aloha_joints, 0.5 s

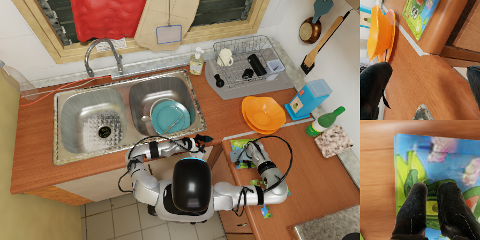R joints -51 -100 65 -13 6 6 70, 211 -285 14, -1 0 -100, 98 21 -1, 12. L joints -53 34 -63 -17 9 11 -27, 256 -99 68, 22 -87 -45, -47 30 -83, 70. Camera -118 26 1010, 47 2 -88, 7 -100 2
[-0.930, 0.585, -1.097, -0.299, 0.153, 0.197, -0.474, 0.90, -0.898, -1.737, 1.141, -0.236, 0.097, 0.104, 1.219, 0.15]

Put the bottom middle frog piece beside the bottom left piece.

[-0.930, 0.585, -1.097, -0.299, 0.153, 0.197, -0.474, 0.90, -0.952, -1.778, 1.105, -0.241, 0.131, 0.085, 1.302, 0.07]
